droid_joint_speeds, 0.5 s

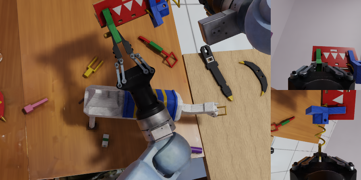R joints 47 69 -88 79 15 -33 -32, 734 -40 308, 70 8 -71, 62 40 67, 6. L joints 34 -79 22 -74 -11 -28 -72, 640 148 272, 85 41 33, 35 -91 23, 14. Camera 294 213 872, 34 -16 -93, -6 -99 14

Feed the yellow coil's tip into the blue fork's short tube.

[0.01, 0.01, -0.01, 0.00, 0.01, 0.01, 0.00, 1.00, 0.02, -0.02, -0.03, 0.02, 0.03, -0.02, 0.02, 1.00]
